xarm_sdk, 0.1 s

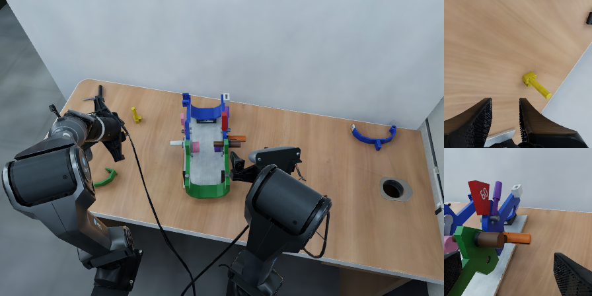R 300 -100 101, 79 53 -33, 47 -85 -23, 90. L 319 255 85, 62 -2 -78, 69 49 53, 28. Camera -178 -117 807, 56 11 -82, 20 -98 1
right.set_servo_cartesian([300.0, -100.0, 101.5, -144.5, -66.4, -4.2])
right.set_gripper_position(834)
left.set_servo_cartesian([318.7, 255.4, 84.7, 145.9, 18.6, 113.2])
left.set_gripper_position(258)

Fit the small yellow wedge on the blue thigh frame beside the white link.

right.set_servo_cartesian([299.9, -100.1, 101.7, -144.5, -66.5, -4.2])
right.set_gripper_position(848)
left.set_servo_cartesian([321.1, 250.7, 91.9, 151.2, 28.3, 121.2])
left.set_gripper_position(262)
